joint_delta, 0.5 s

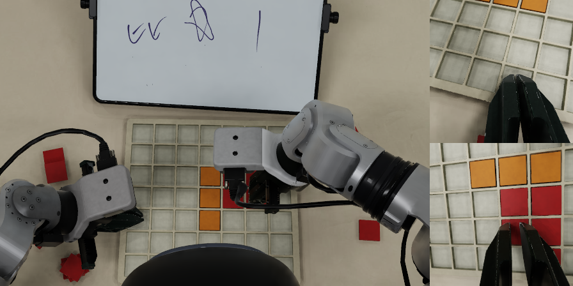R joints -67 -46 63 6 23 48 61, 283 -69 20, -9 39 -91, 99 -8 -13, 9. L joints -29 45 -29 -5 -11 28 -58, 260 79 14, 14 -70 -70, -98 -18 -1, 2. Camera -4 7 864, 39 -3 -92, -4 -100 2

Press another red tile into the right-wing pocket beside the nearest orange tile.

R581331440385532428495514 L500499496501499508497500
